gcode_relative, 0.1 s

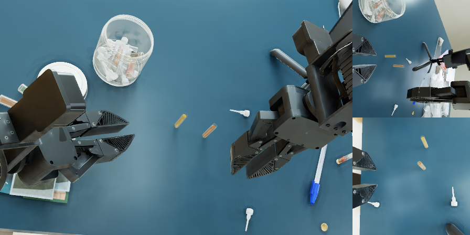R 354 -92 94, -22 17 -96, -11 -98 -15, 24. L 375 105 104, 40 -79 -47, -89 -46 0, 16. Camera 116 226 703, 43 -29 -86, 1 -94 33

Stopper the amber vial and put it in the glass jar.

T1 G91 G1 X-13.7 Y-14.2 Z-13.8 A-2.1 B2.6 C-2.7 S24.6
T2 G91 G1 X0.0 Y0.0 Z0.0 A0.0 B0.0 C0.0 S15.4
